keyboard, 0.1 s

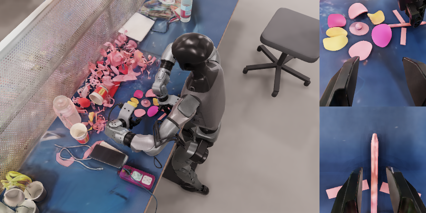R 45 1139 694, 33 93 -16, -44 1 -90, 26. L -117 1056 622, 49 54 68, 82 -1 -57, 49. Camera 1158, -1 84 54, 100 1 0

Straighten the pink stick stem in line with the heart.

R> x4
